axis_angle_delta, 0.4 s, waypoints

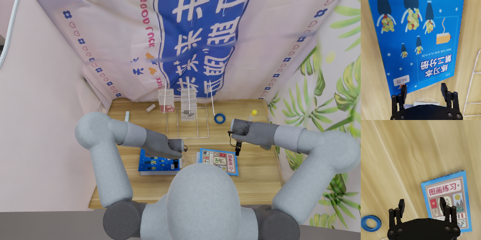R 359 -236 119, -5 -20 -98, -97 26 0, 71. L 289 96 75, 1 -2 -100, 100 8 0, 70. Camera 35 54 1211, 39 2 -92, 5 -100 -1

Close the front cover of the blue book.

right position: 0.0 0.0 0.0; rotation: 0.68 0.73 -0.03 0.1
left position: -0.1 0.4 -2.0; rotation: -0.08 0.78 0.62 0.3; gripper: 7.1
